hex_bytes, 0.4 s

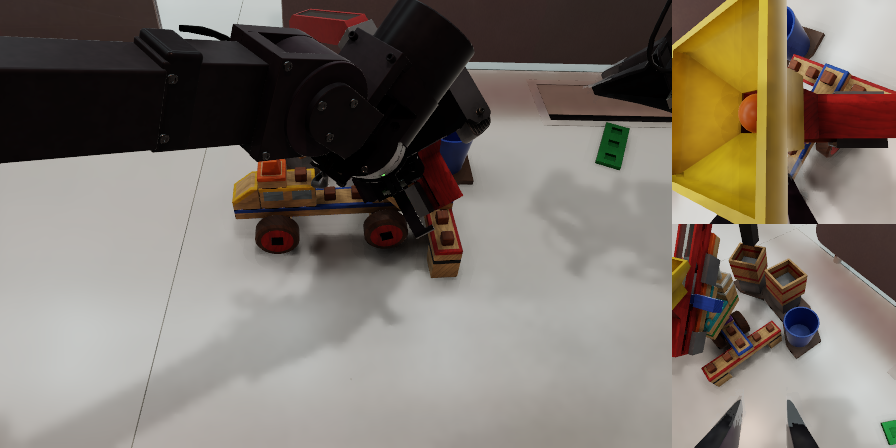R 269 302 466, -64 62 45, 58 2 81, 26. L 49 364 429, 17 69 71, 48 56 -67, 16. Camera 533, 2 74 68, 100 -2 0

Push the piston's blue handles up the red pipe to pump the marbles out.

800800800800800800B1D8027778007FE7FD801FFF
